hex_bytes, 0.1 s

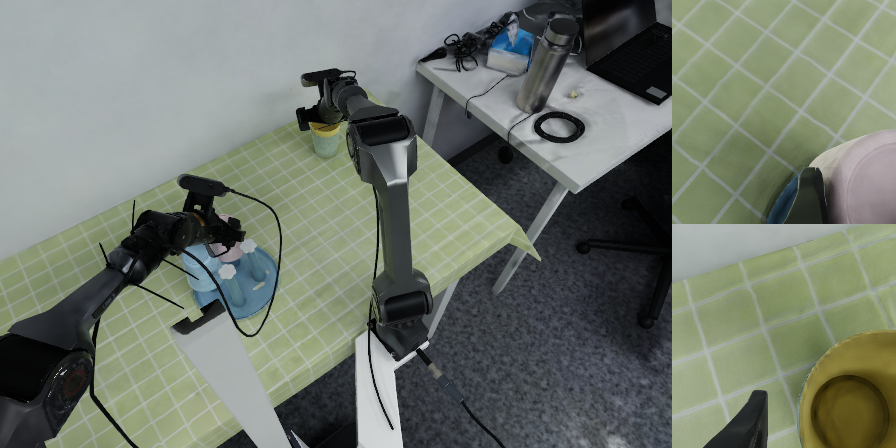R -23 769 856, -15 84 53, 96 0 28, 100. L -225 738 516, 16 79 60, 96 0 -26, 59. Camera 878, 0 82 58, 100 0 0

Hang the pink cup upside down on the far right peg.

80080080080080080009C800800800800800800813
